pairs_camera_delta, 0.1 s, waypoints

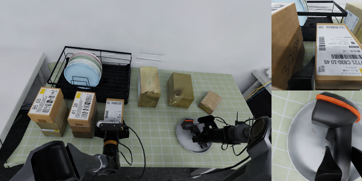R 312 227 799, -21 31 93, 95 -17 26, 43. L -103 147 739, -5 -47 88, 99 8 10, 84. Camera 765, 11 -61 -79

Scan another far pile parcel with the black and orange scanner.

R: position x=+1 y=+0 z=+0 rotation rx=-0.3 ry=-0.5 rz=+0.2 grip=+27 | L: position x=-1 y=+1 z=+1 rotation rx=-0.7 ry=-0.2 rz=+0.2 grip=+16
